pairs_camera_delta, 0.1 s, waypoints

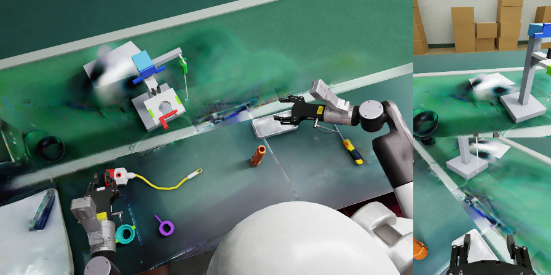R 234 -88 1028, -84 -14 53, 34 -89 31, 57. L -279 108 883, -20 -78 60, 98 -20 6, 23. Camera 1059, 0 -32 -95

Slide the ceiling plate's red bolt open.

R: position x=+1 y=+43 z=+2 rotation rx=+0.2 ry=-3.9 rz=-4.6 grip=-1 | L: position x=+47 y=-25 z=+1 rotation rx=+5.2 ry=+0.3 rz=+2.2 grip=-1
